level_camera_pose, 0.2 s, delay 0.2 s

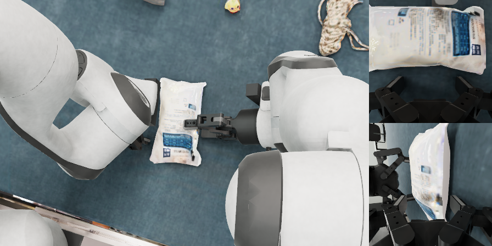R 28 980 233, -86 51 9, 51 86 -4, 70. L -83 1015 259, 32 95 -4, -10 0 -99, 85. Camera 1022, 0 97 24, 100 0 0
R507745308414551509551586496070 L479754315532595496490500401085

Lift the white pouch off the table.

R501742309416554509553584494070 L480755314533594496489500401085
